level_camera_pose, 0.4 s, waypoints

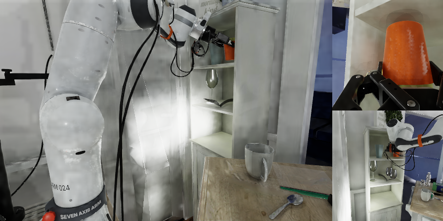R 344 -128 906, 86 50 -9, 11 0 99, 75. Camera 388, -1 20 98, 100 5 0
R586468476586550491511500599075

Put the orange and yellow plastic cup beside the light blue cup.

R589472477586551490512500599034
